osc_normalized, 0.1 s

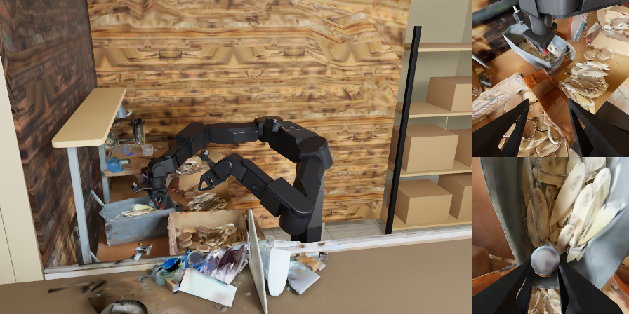R 718 -61 67, 6 1 -100, 6 -100 -1, 30. L 553 102 196, 44 -55 -71, -79 -62 -1, 63. Base. Camera 1028 1532 864, -37 -86 -34, -92 39 0

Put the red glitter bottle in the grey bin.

[0.004, -0.004, -0.030, 0.001, -0.004, -0.003, 1.00, 0.000, 0.000, 0.000, 0.000, 0.000, 0.000, -0.28, 0.000, 0.000, 0.000]
